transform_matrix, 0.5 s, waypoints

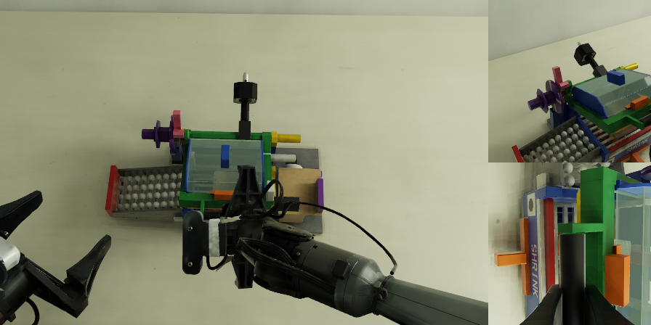R 238 -5 145, 49 24 -84, 87 -1 50, 14. L 181 190 275, 81 -48 -32, -51 -86 -1, 99. Camera 3 2 849, 42 -3 -91, 0 -100 4
right matrix: -0.116 0.866 0.487 0.238 0.970 -0.007 0.242 -0.005 0.213 0.501 -0.839 0.145; gripper: 0.014
left matrix: 0.274 -0.513 0.814 0.181 -0.170 -0.859 -0.484 0.190 0.947 -0.006 -0.322 0.275; gripper: 0.099

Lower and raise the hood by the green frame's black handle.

right matrix: -0.146 0.788 0.598 0.284 0.969 -0.006 0.245 -0.006 0.197 0.616 -0.763 0.219; gripper: 0.011
left matrix: 0.273 -0.513 0.814 0.181 -0.170 -0.859 -0.484 0.190 0.947 -0.006 -0.322 0.275; gripper: 0.100
